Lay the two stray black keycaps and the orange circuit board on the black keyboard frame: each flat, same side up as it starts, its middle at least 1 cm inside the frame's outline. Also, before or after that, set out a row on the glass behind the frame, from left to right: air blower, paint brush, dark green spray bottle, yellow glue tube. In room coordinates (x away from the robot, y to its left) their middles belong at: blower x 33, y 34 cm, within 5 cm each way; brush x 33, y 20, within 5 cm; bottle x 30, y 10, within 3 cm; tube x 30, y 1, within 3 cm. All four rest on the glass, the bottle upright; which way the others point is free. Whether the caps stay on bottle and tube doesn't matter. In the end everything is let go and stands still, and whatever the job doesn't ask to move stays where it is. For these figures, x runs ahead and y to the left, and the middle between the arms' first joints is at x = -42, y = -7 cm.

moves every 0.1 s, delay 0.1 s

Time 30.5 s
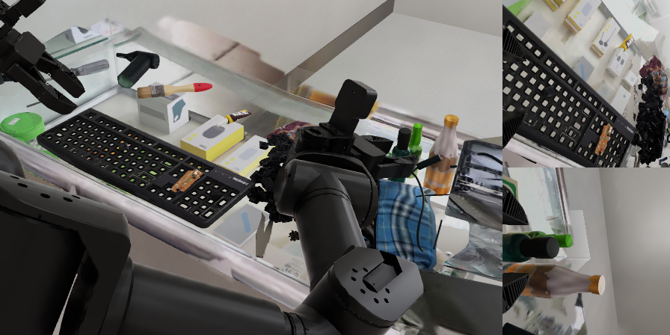C536 R565647462576534555559500419051e516617343 L418639491567575499499500400054e308579448

Re498504501
hold
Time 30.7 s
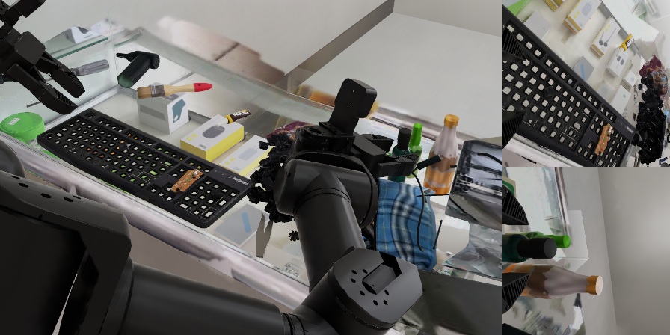C536 R565646462576534555559500419051e516618343 L418639491567575499499500400054e308579448

hold
R500501500500500500460
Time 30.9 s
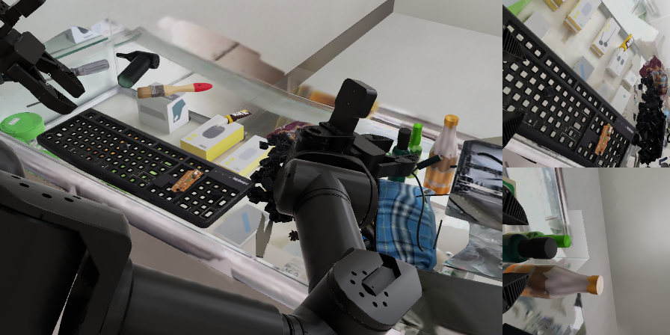C536 R565646462576534555559500419051e516618343 L418639491567575499499500400054e308579448

R500501500500500500460
R500501500500500500460
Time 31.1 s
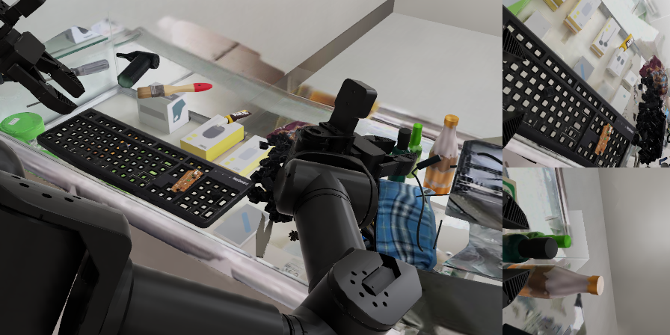C536 R565646462576534555559500419037e516618343 L418639491567575499499500400054e308579448

R500500500500500500471
R500500500499500500471
